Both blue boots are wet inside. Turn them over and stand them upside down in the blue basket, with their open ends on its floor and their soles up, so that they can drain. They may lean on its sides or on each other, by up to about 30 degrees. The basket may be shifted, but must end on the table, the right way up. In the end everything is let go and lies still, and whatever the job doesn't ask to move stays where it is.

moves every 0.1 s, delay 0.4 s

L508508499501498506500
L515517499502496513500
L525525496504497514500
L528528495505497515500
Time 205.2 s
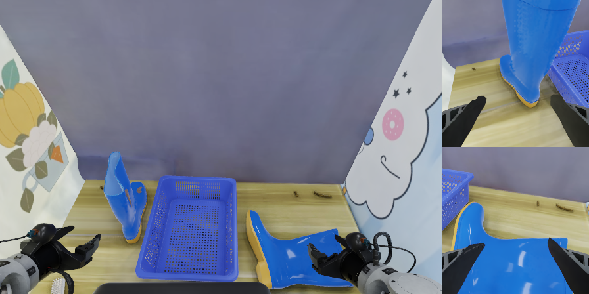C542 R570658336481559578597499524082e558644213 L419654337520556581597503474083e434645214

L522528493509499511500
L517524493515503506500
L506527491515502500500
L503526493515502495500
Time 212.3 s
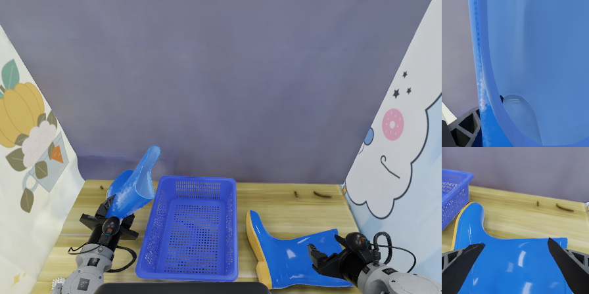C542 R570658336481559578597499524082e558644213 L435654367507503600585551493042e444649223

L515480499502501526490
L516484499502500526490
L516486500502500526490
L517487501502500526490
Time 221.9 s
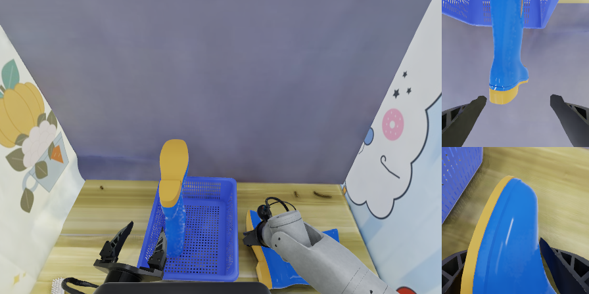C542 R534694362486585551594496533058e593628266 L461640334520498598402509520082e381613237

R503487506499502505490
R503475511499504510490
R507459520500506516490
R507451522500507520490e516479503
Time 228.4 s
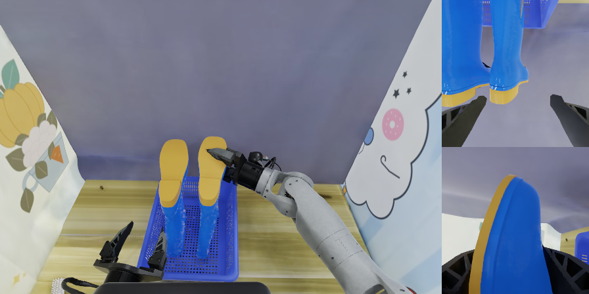C542 R491632386412494547503598518052e579631281 L461640334520498598402509520082e381613237

R499502499
R499502499
R499502499
R499502499
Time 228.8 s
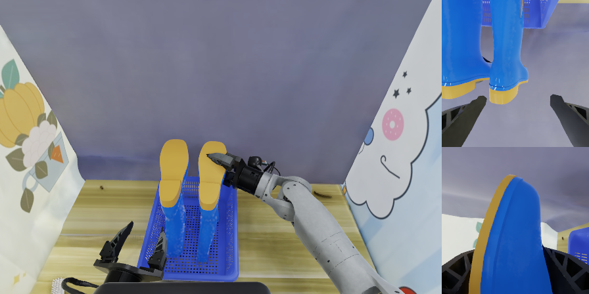C542 R491636386412495547503598517052e577632281 L461640334520498598402509520082e381613237

R499502499
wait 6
R500500500500500500532
R500500500500500500532
R500501500500500500524
R501501500500500500506
hold
R501502500
R501502501
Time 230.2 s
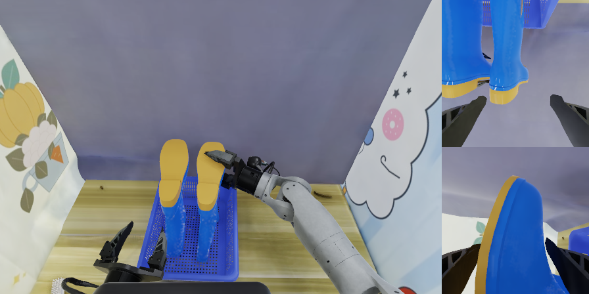C542 R491635386412494547503598518079e577632280 L461640334520498598402509520082e381613237

R511502500
R520502498
R533503498
R539502498
R543499494
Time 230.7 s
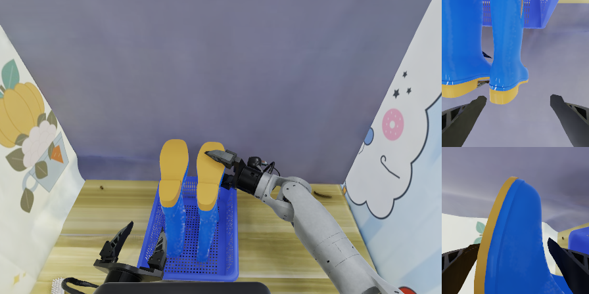C542 R492636385412494546503598518082e578632280 L461640334520498598402509520082e381613237

R544496489
R538493486
R531491486
R515494491
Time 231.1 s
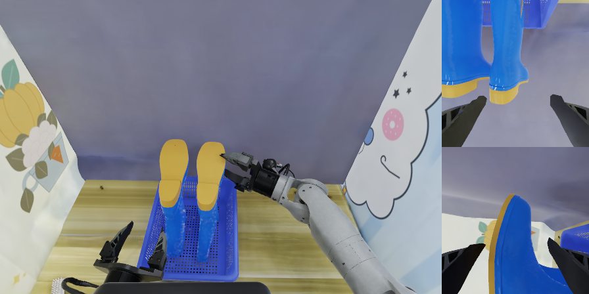C542 R504636384411494546503598518082e584630277 L461640334520498598402509520082e381613237

R505498497
Re503496501
Re503496501
hold
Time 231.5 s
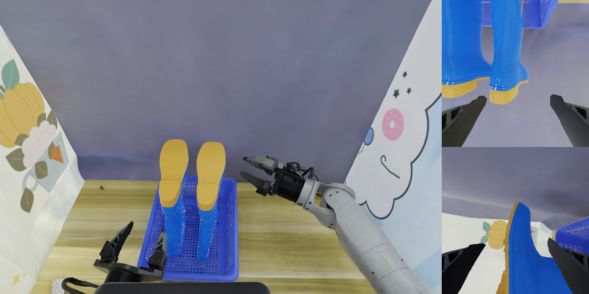C542 R519634379412495547503598517082e592626271 L461640334520498598402509520082e381613237

R500498500
hold
hold
hold
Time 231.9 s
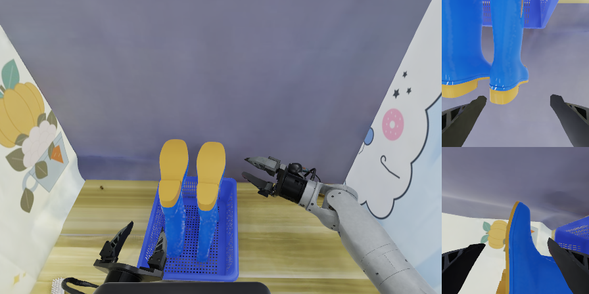C542 R519634379412495547503598517082e593625271 L461640334520498598402509520082e381613237

hold
hold
hold
hold
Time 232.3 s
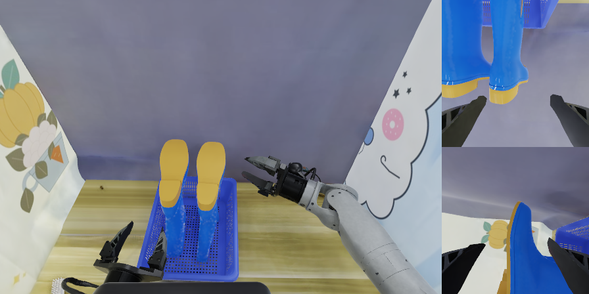C542 R519634379412494546503598517082e593625271 L461640334520498598402509520082e381613237

hold
hold
hold
hold
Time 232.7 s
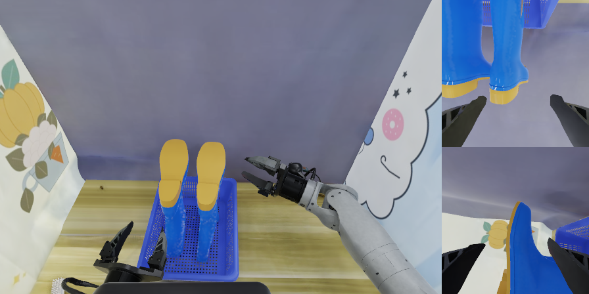C542 R519634379412494547503598517082e593625271 L461640334520498598402509520082e381613237

hold
hold
hold
hold
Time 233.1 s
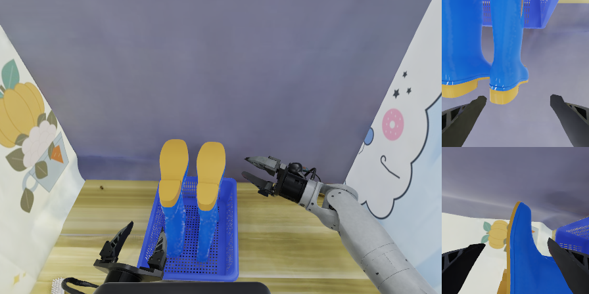C542 R519634379412494547503598518082e593625271 L461640334520498598402509520082e381613237

hold
hold
hold
